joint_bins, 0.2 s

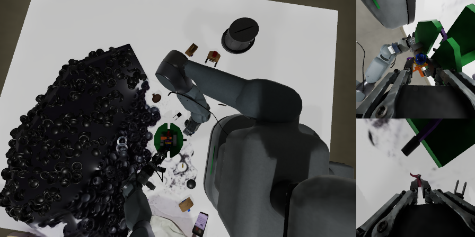R joints 4 70 -135 98 84 10 31, 190 -158 13, 14 25 -96, 91 -42 3, 9. L joints 3 -72 106 -46 76 -11 -74, 299 -33 169, -48 -83 -27, 43 5 -90, 34. Camera 246 -89 1187, 2 -12 -99, -99 -16 0

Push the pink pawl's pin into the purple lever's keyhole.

142 123 125 147 127 125 131 0 126 130 129 130 129 128 122 86
